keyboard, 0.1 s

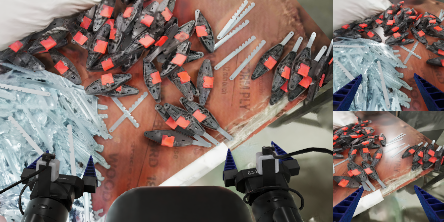R 201 1003 120, -14 55 82, 99 1 16, 103. L -234 1015 103, 10 57 81, 99 0 -12, 103. Camera 1155, 0 98 21, 100 0 0

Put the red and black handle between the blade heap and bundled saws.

L> d5 f4 w9 k2 e3 j2 x6
